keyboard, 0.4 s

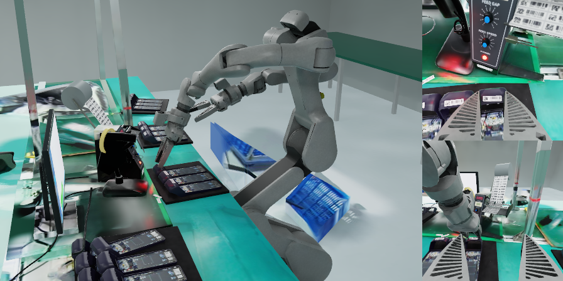R -85 622 2025, -87 36 -35, -37 0 93, 119. L -215 777 1871, -40 91 -13, -31 0 95, 49. Camera 841, 0 34 94, 100 0 0

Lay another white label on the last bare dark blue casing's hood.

R> x1 L> d10 r32 s1 z2
